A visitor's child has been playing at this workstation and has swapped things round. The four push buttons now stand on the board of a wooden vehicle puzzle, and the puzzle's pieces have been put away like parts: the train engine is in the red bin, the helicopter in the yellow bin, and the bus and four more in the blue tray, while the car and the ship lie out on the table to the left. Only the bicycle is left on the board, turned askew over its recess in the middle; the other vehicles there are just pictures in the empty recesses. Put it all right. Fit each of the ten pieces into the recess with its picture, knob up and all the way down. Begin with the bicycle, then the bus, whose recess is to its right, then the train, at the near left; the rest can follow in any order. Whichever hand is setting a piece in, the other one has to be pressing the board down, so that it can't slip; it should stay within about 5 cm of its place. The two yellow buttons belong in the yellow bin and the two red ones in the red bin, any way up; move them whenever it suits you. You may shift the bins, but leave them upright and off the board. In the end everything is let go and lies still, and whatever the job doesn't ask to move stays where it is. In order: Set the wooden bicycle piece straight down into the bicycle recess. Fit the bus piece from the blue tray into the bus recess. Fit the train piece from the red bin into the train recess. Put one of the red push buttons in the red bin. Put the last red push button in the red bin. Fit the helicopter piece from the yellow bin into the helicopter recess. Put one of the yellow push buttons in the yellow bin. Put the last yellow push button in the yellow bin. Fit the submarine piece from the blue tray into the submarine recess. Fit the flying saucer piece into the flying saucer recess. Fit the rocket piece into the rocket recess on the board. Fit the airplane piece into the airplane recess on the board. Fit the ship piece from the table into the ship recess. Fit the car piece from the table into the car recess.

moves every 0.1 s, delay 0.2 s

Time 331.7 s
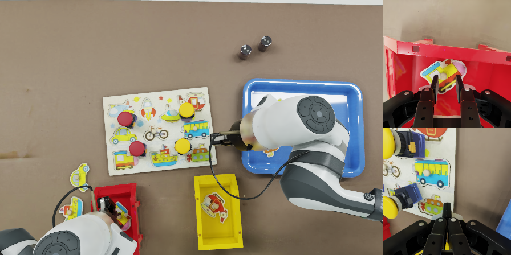C582 R520712269458590495590543510001e649641209 L456712217503600499522499402028e396582137

L498502504
L499502503
L499504503
L500506503
L501505503
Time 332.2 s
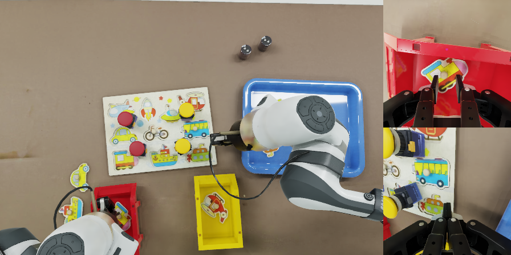C582 R520712268458591495590543510001e649641209 L455713217500600500524500403028e396582138

L501506502
L501507501
L501508501
L501509501
L500507501
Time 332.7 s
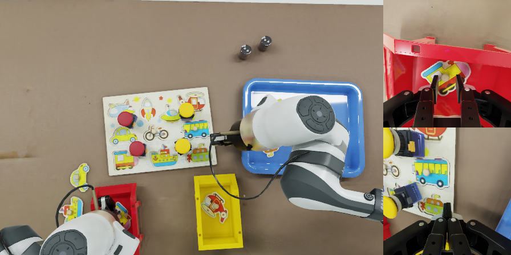C582 R520712268458591495590542510001e649641209 L455715218500600500524500403028e398582140

L500504500
hold
hold
hold
hold
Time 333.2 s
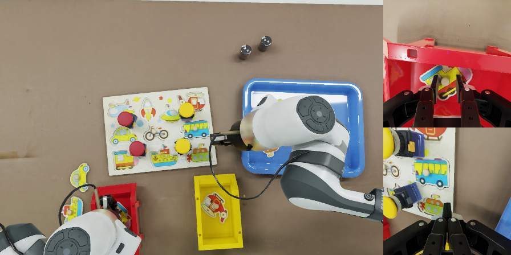C582 R521712268458591495590542510001e649641209 L455717218500600500524500403028e399582142

L499499500500500500472
L499499500500500500472
L499499500500500500473
L499499500500501500488
L499499500500501500488
L499499500500500500488
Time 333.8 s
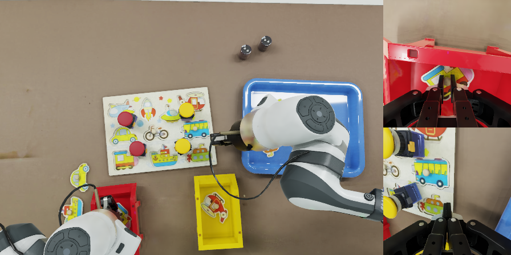C582 R521712268458591495590542510001e649641209 L455717218500600500524500403012e399582142

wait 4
R496501499 L500487500
R492503498 L500476500
R489505498 L499461499
R485506498 L499450499
R487506499 L498457498
R486505501 L497455497
R485505503 L497455496
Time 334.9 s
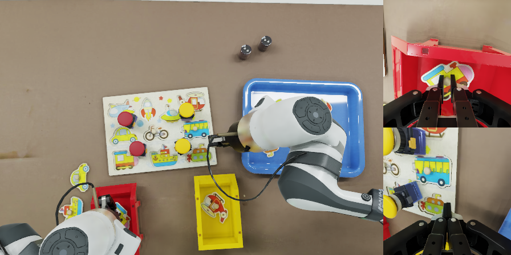C582 R519713267459591494590542511001e648641210 L456707219499600500524500403012e396582137

R487504505 L497464496
R489503507 L498465503500498498490
R491502508 L498467510499495498490
R493501508 L498476518499488499490
R493501507 L499484523499481499490
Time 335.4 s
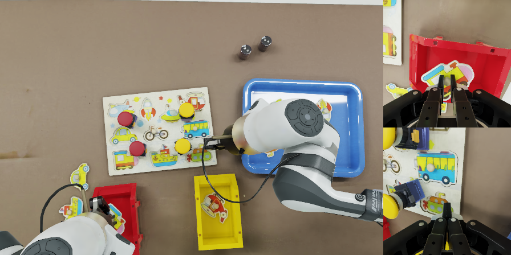C582 R517714266459591493590542511001e646641211 L455696220499600501525501403012e392583130

R493503507 L500493527498476499490
R494505506 L501502529498475500490
R495507505 L503507531497474500490
R497508505 L505510533497474500490
R498508505 L506510534497474500490
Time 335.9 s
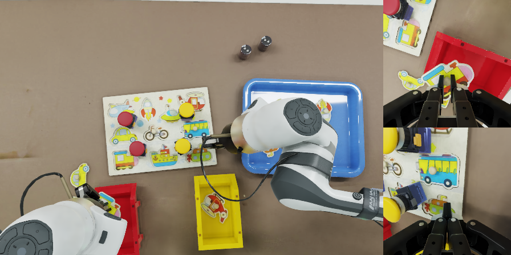C582 R516714266458591493590543510001e645642211 L453690229501600502551502414012e394582132

R498507505 L507510535498475500490
R498507504 L507509536499475501490
R498507504 L507508536499475501490
R498508504 L507507535499477500490
R498508504 L507507534499480500490
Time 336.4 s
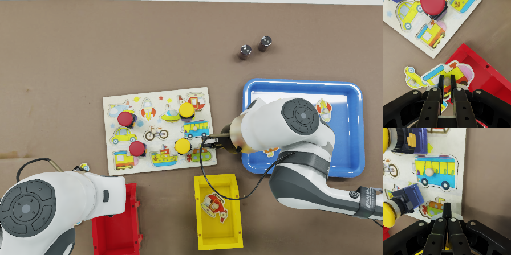C582 R516716267458591493590542510001e645642212 L452692241500600501576501435012e399582142

R497506504 L506507533499487500490
R497504503 L506508531499493500490
R497505503 L507513526499497500490
R497508503 L507518522
R497510503 L507526515
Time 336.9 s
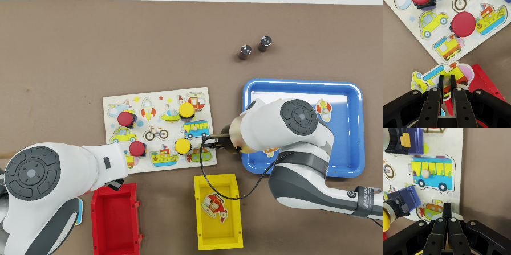C582 R516718267458591493590542510001e645642212 L452692250500600501586501449012e402582150

R496511503 L506531509
R497511502 L505536506
R497511502 L504537504
R498511501 L503531502
R498511501 L503527500
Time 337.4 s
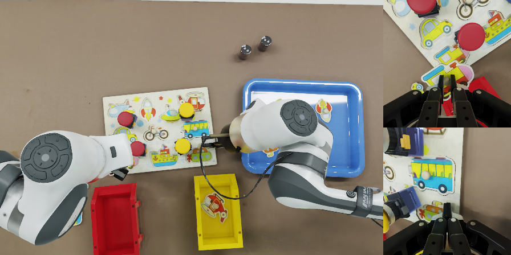C582 R516718267458591494590542510001e645642212 L453700254500600501586501449012e404583157

R498511501 L503523500
R498511501 L502521500
R498511501 L502519500
R498511501 L502515499
R498511501 L502511500
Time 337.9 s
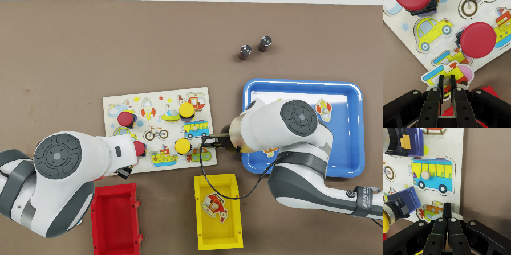C582 R516718267458591494590542510001e645642212 L453709255500600501586500449012e406584162

R498511501 L502508500
R498511501 L502507500
R498511501 L502506500
R498511501 L502506500
R498511501 L502509499
R498511501 L502511499
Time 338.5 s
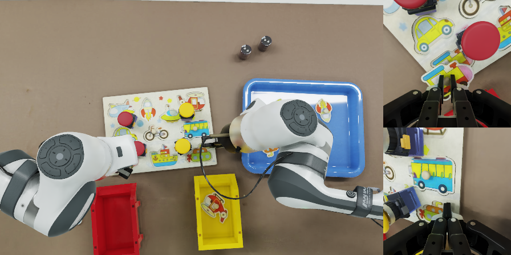C582 R516718267458591494590542510001e645642212 L453710255500600501586501449012e406585163

R498511501 L502510499
R498511501 L502510499
R498511501 L502509499
R498511501 L502507499
R498511501 L502504499
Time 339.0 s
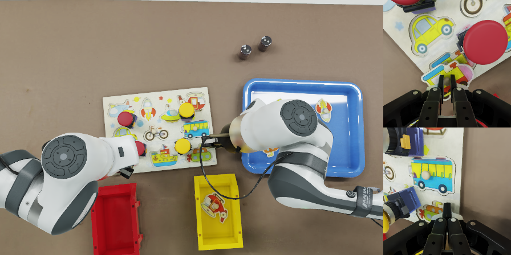C582 R516718267458591494590542510001e645642212 L453714255500600500586500449012e407585165

R498511501 L502502499
R498511501
R498511501
R498511501
R498511501
R498511501
R498511501
R498511501
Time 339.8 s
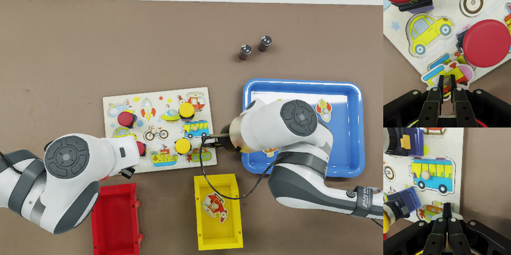C582 R516718267458591494590542510001e645642212 L454715254500600500586500449012e407586166

R498511501
R498511501
R498514501
R498516501
R498516501
R498516501
R498516500
R499516500
R499516500
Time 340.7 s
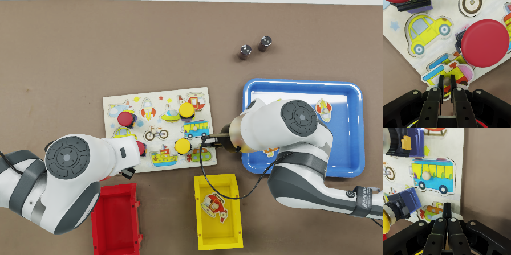C582 R515718267458590495590543510001e645643212 L454715254500600501586500449012e407586166

R499516500
R499516500
R499516500
R499516500 L501501502
R499516500 L503502503
R499516500 L505504505
R499516500 L507505506
R499516500 L509505507
R499516500 L510505508
R499516500 L509503507
R499516500 L507502507
R499516500 L505501506
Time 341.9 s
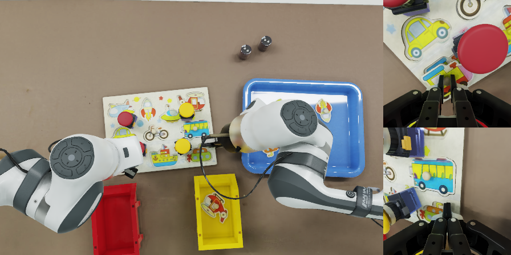C582 R515718268458590495590543510001e645643212 L455717255500600501586501449012e408586168

R499516500 L504500505
R499516500 L503499505
R499516500 L503499505
R499516500 L503500504
R499516500 L502500503
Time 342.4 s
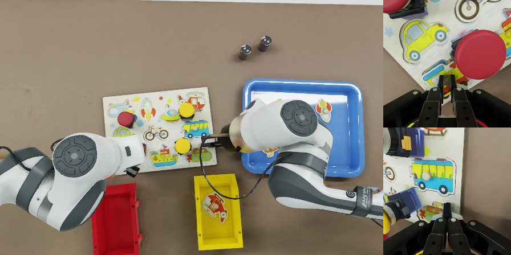C582 R515718268458590495590543510001e645643212 L456717256500600501586501449012e408587169

R499516500
R499516500
R499516500
R499516500 L499499498
R499516500 L499499498
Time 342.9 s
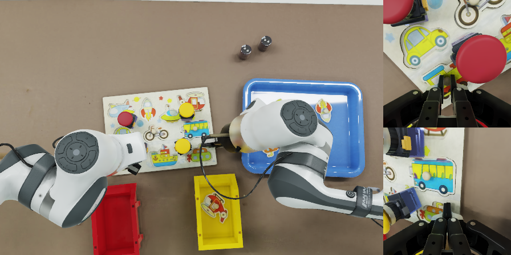C582 R515718268458590495590543510001e645643212 L457717257500600501586500449012e409587170

R499516500 L499499498
R499516500
R499516500
R499516500
R499516500
R499516500
R499516500
R499516500
R499516500
R499516500
R499516500
R499516500
R499516500 L500500499
R499516500 L500501499
R499516500 L499502499
R499516500 L499503499
R499516500 L499505499
R499516500 L499507499
R499516500 L499507499
R499516500 L500507499
R499516500 L500506500
R499516500 L500506500
R499516500 L500506501
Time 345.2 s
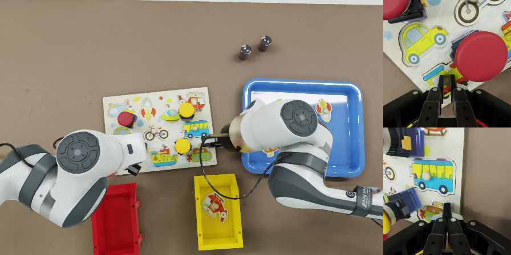C582 R515718268458590495590543510001e645643212 L457718256499600500586501449012e409587170

R499516500 L500506501
R499516500 L501505501
R499516500 L501505502
R499516500 L501504502
R499516500 L501503502
R499516500 L501503501
R499516500 L501503501
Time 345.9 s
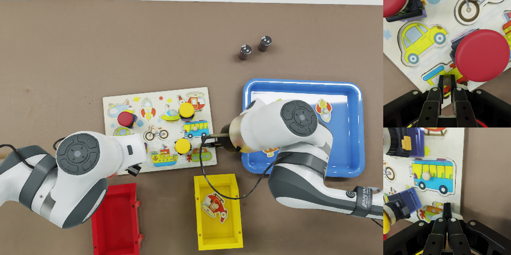C582 R515718268458590495590543510001e645643212 L457718256500600501586501449012e409587170

R499516500 L500502501499501499516
R499516500 L500501501499501499516
R499516500 L500500501499501499516
R499516500 L500497501499501500506
R499516500 L500487500
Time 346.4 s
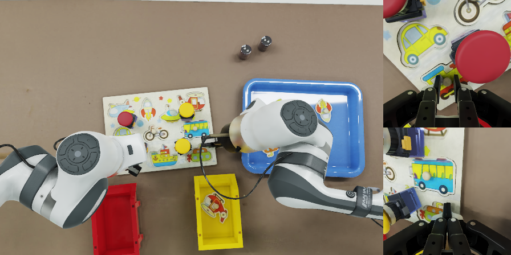C582 R515718268458590495590543510001e645643212 L457719256500600501586501450028e409587170

R499516500 L500476500
R499516500 L500462500
R499516500 L500449499
R499516500 L501439498
R499516500 L502435496
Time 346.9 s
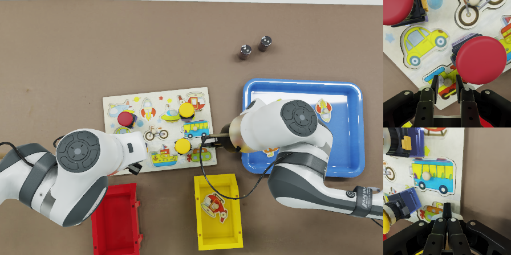C582 R515718268458590495590543510001e645643212 L457716257499600501586501450028e409587170

R499516500 L511443500499502498515
R499516500 L519454503499504498515
R499516500 L519469501498504498514
R499516500 L521482502497505498520
R499516500 L521491504497505498519
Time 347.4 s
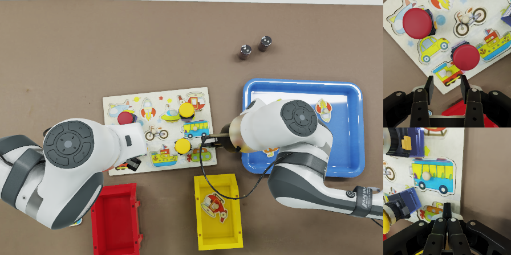C582 R515718268458590495590543510001e645643212 L460699261499600503586503449043e407585164

R499516500 L521496506497505498517
R499516500 L519498507497505499500
R499516500 L515501505497505499500
R499516500 L511501504497504499500
R499516500 L507502503497504499500
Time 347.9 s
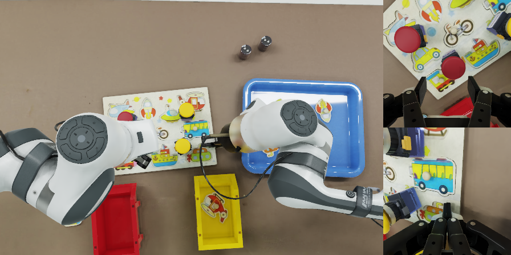C582 R515718268458590495590543510001e645643212 L466699263500600502584502446062e409586167

R499516500 L506501503498503499500
R499516500 L506501502499503499500
R499516500 L506501503499503499500
R499516500 L506498502499503499500
R499516500 L505496502499503500500
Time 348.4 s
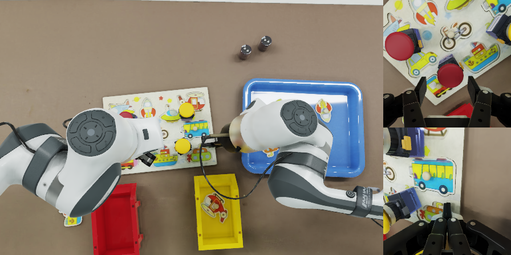C582 R515718268458590495590543510001e645643212 L467702263500600501584501446062e410587170

R499516500 L504493502499503500500
R499516500 L504492502500503499500
R499516500 L503492502500503500500
R499516500 L503492501500503500500
R499516500 L502493501
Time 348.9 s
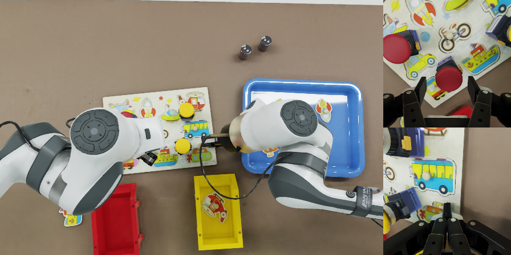C582 R515718268458590495590543510001e645643212 L468703264500600501584500446062e411588171

R499516500 L500494499
R499516500 L499496498
R499516500 L498498498
R499516500 L498499498
R499516500 L499499498
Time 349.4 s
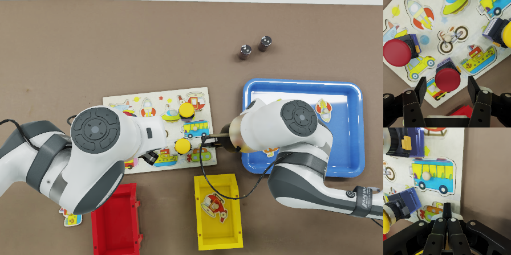C582 R515718268458590495590543510001e645643212 L469702264500600501583501444062e411588171

R499516500 L499499499
R499516500
R499516500 L499503499
R499516500 L499506499
R499516500 L499510499
R499516500 L499513499
R499516500 L499516500
R499516500 L500517501
R499516500 L501514502
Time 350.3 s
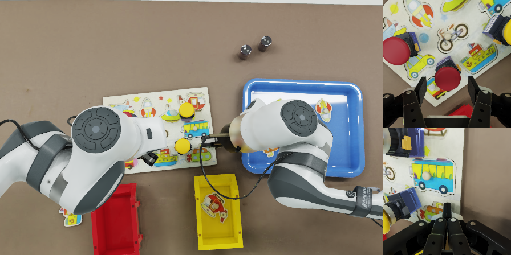C582 R515718268458590495590543510001e645643212 L468703263499600500582500443062e411588171

R499516500 L501511502
R499516500 L500508503
R499516500 L500507503
R499516500 L500506503501500499460
R499516500 L500506503501500499460
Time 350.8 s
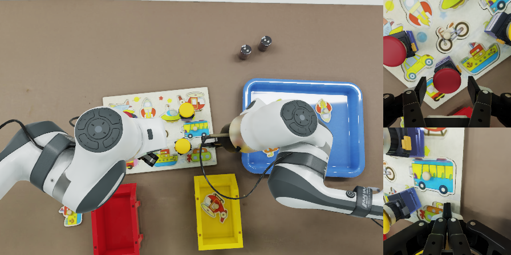C582 R515718268458590495590543510001e645643212 L468705263499600499582500443062e411588172

R499516500 L500506502501500499460
R499516500 L499505501501500499460
R499516500 L499504501501500499461
R499516500 L499504501501500499461
R499516500 L499504501500500500461
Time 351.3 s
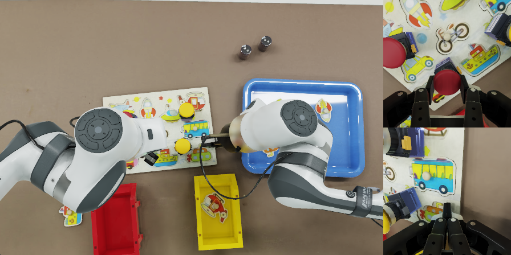C582 R515718268458590495590543510001e645643212 L469705264500600500582500443040e411588172

R499516500 L499504500
R499516500 L499504500
R499516500 L499504500
R499516500 L499504500
R499516500 L499493500
R499516500 L499481500
R499516500 L498465497
R499516500 L497450493
R499516500 L494447481
R499516500 L492449469
R499516500 L491458458
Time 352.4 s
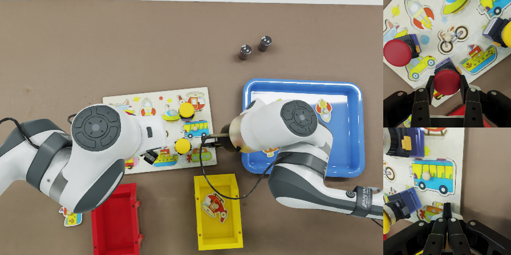C582 R515718268458590495590543510001e645643212 L469700264499600500582501443040e410588170

R499516500 L491466450
R499516500 L490473445
R499516500 L489476443
R499516500 L488480442
R499516500 L487483441
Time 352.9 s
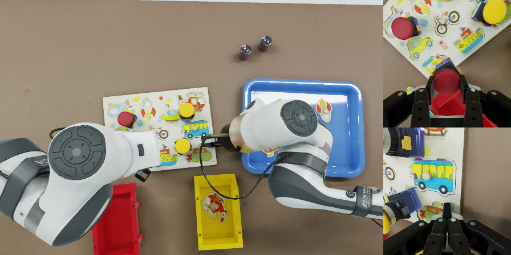C582 R515718268458590495590543510001e645643212 L466687254499600501582502443040e406584157

R499516500 L487487441
R499516500 L487490441
R499516500 L487492441
R499516500 L487493441
R499516500 L487493441
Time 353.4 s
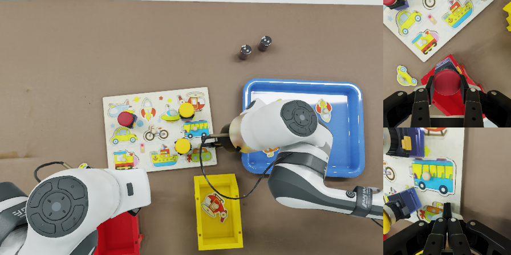C582 R515718268458590495590543510001e645643212 L462684235499600500581501442040e399582140

R499516500 L487494441500497498490
R499516500 L487494445501497498490
R499516500 L488494450501496499490
R499516500 L489494455501496499490
R499516500 L491494460501496499490
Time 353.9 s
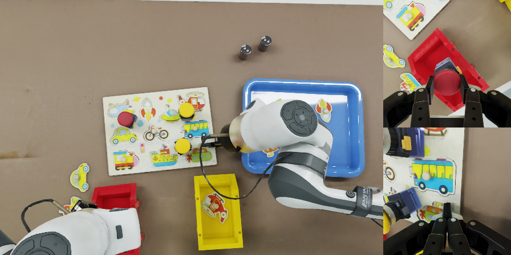C582 R515718268458590495590543510001e645643212 L459684219499600500581500441040e393584126

R499516500 L493501466500496499490
R499516500 L494507471500496499490
R499516500 L496506478500497499490
R499516500 L498503484500497499490
R499516500 L501499489501497498490
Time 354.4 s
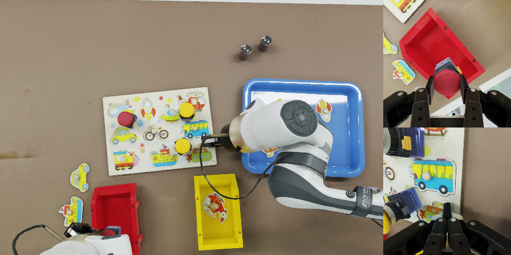C582 R515718268458590495590543510001e645643212 L456686210499600499581501441040e388586118

R499516500 L502496491501496498490
R499516500 L502502492502496498490
R499516500 L502508492502496498490
R499516500 L501515492502497499490
R499516500 L500519493
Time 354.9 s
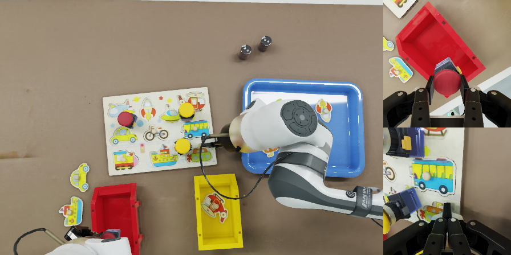C582 R515718268458590495590543510001e645643212 L456687209499600499581500442040e388586118

R499516500 L500521494
R499516500 L501521495
R499516500 L502522496
R499516500 L503523497
R499516500 L504524498
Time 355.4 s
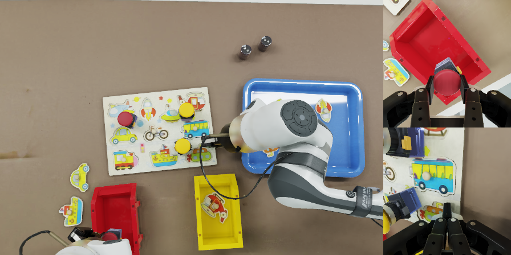C582 R515718268458590495590543510001e645643212 L455694208500600501582501442040e388586118

R499516500 L505523498
R499516500 L505519498498498500490
R499516500 L506513498498498500490
R499516500 L506508498
R499516500 L506504498
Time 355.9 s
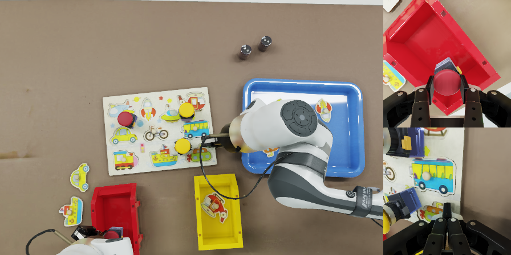C582 R515718268458590495590543510001e645643212 L455701207500600502582501442040e390585119

R499516500 L506503498
R499516500 L506502498
R499516500 L505502499
R499516500 L503504500
R499516500 L502506501
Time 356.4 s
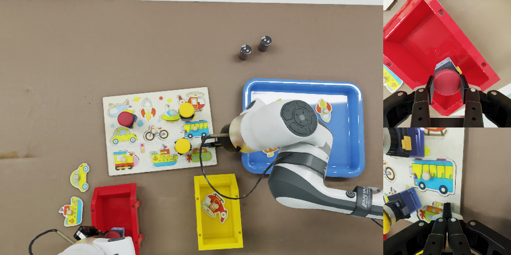C582 R515718268458590495590543510001e645643212 L456702207500600501582501443040e390585121

R499516500 L501508502
R499516500 L501509501
R499516500 L500509501
R499516500 L499509501
R499516500 L498507500
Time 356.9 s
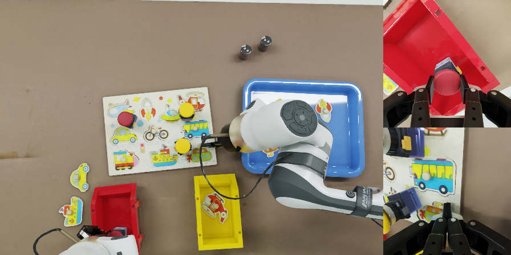C582 R515718268458590495590543510001e645643212 L457704207500600500583500444040e392584123

R499516500 L497504500
R499516500 L497502500
R499516500 L497502500
R499516500 L497502500
R499516500 L497502500
R499516500 L497502500
R499516500 L497502500
R499516500 L497502500500500500515
R499516500 L497502500500500500515
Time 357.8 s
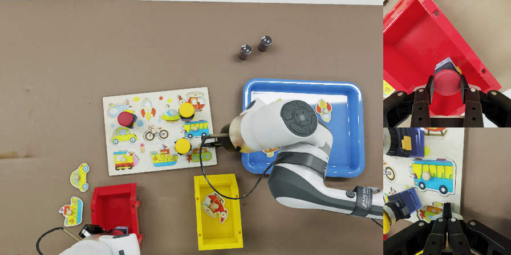C582 R515718268458590495590543510001e645643212 L457705207500600500583500444040e392584124

R499516500 L497502500500500500515
R499516500 L497502500500500500508
R499516500 L497502500
R499516500 L498501500
R499516500 L498500501
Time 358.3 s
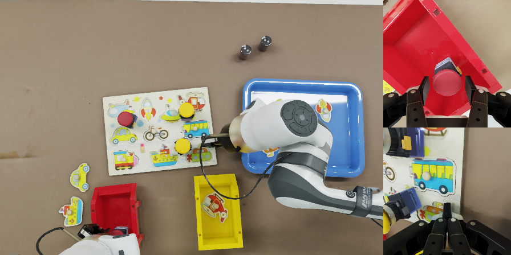C582 R515718268458590495590543510001e645643212 L457706207500600500583500444054e392584124

R499516500
R499516500
R499516500
R499516500
R499516500
R499516500 L500498500
R499516500 L500486500
R499516500 L500473500
R499516500 L500460505
R499516500 L499449510
